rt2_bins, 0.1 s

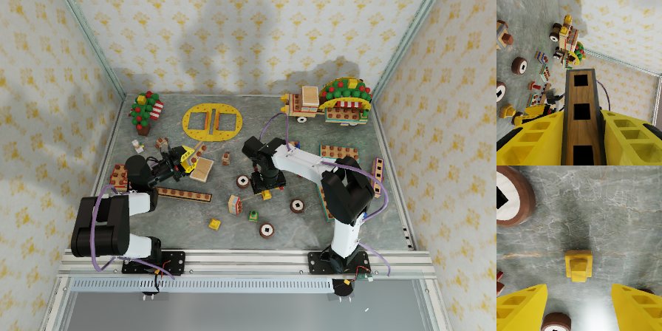R 245 -72 62, -1 -1 -100, 28 -96 0, 58. L 312 182 179, 58 -81 -3, 31 18 93, 31. Camera -165 3 954, 49 -1 -87, 0 -100 1

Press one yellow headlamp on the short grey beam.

0 127 128 122 128 128 128 96 128 128 128 128 128 128 255
